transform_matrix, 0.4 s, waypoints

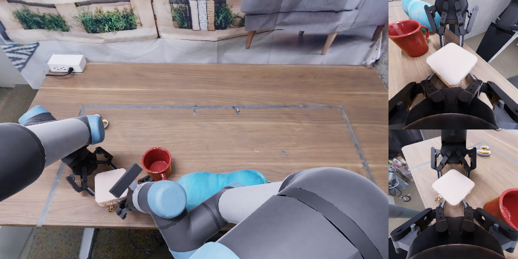R 385 249 41, 33 52 -79, 84 -54 0, 42. L 440 336 15, -39 -60 -70, -84 54 1, 85. Camera 91 47 795, 58 0 -81, 1 -100 0
right matrix: 0.425 0.844 0.326 0.385 0.665 -0.536 0.520 0.249 0.614 -0.004 -0.789 0.041; gripper: 0.042
left matrix: -0.371 -0.843 -0.389 0.440 -0.590 0.538 -0.602 0.336 0.717 0.006 -0.697 0.015; gripper: 0.085

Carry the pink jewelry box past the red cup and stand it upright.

right matrix: 0.479 0.840 0.254 0.387 0.672 -0.537 0.509 0.251 0.564 -0.073 -0.822 0.052
left matrix: -0.370 -0.843 -0.391 0.440 -0.590 0.538 -0.602 0.336 0.718 0.008 -0.696 0.015
